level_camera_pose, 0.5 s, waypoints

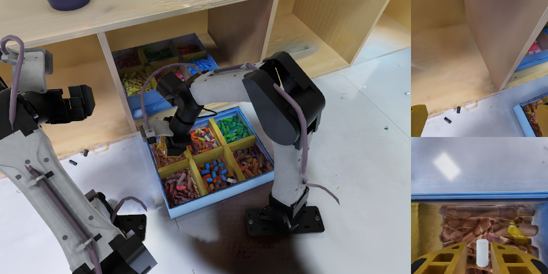R -105 650 412, -44 88 -20, -38 3 93, 19. L -296 401 381, -2 56 83, 100 -4 6, 94. Camera 710, 1 82 58, 100 -1 0
R474663353456588480462503593019 L426600345498556583600496506094

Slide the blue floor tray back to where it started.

R480646355461591488461496592030
